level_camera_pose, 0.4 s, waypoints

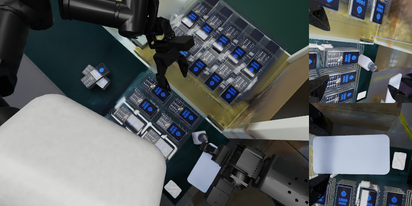R 217 715 -68, 0 100 0, -83 0 55, 80. L 97 747 201, 38 68 -63, -66 -28 -70, 92. Camera 891, 0 99 17, 100 0 0
R554679233500600500417500555080 L524687300538568437434472430092

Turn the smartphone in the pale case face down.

R554679233500600500417500555039 L519697343524594478434500425092
